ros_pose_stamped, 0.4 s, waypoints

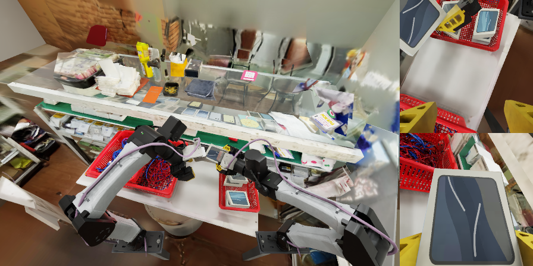R 297 -54 233, 68 65 -33, 68 -39 62, 70. L 202 79 303, 7 -51 -86, -99 -17 3, 61. Camera -111 41 858, 66 1 -75, 0 -100 0
right_pose: {position: {x: 0.2973, y: -0.0538, z: 0.2327}, orientation: {x: -0.603, y: -0.550, z: -0.577, w: 0.016}}
right_gripper: {position: 0.0698}
left_pose: {position: {x: 0.2022, y: 0.0794, z: 0.3034}, orientation: {x: 0.739, y: -0.618, z: 0.196, w: 0.182}}
left_gripper: {position: 0.0614}

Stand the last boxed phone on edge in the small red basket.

right_pose: {position: {x: 0.2412, y: 0.0063, z: 0.2186}, orientation: {x: -0.327, y: -0.686, z: -0.645, w: -0.085}}
right_gripper: {position: 0.0546}
left_pose: {position: {x: 0.2020, y: 0.0836, z: 0.3105}, orientation: {x: 0.736, y: -0.620, z: 0.209, w: 0.175}}
left_gripper: {position: 0.0604}
